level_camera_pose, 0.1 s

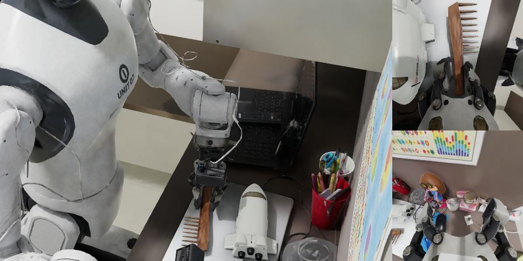R 50 691 368, 96 25 -8, -9 -1 -100, 120. L 25 913 809, -9 81 -58, -99 0 15, 27. Camera 967, 0 64 77, 100 0 0
R512673342596525492491499400120 L506728452491581442401500515027

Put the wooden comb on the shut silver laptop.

L507731451491582443401500516000
